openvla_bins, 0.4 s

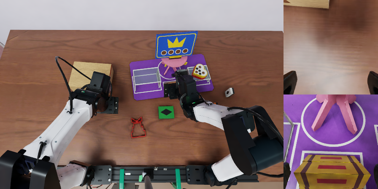R 161 -52 815, -13 -45 88, 99 -14 7, 94. L -156 52 732, 2 14 99, 100 1 -2, 80. Camera 793, 1 -35 -94

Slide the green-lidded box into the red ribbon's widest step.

129 132 122 128 128 128 255 165 139 132 92 125 120 216
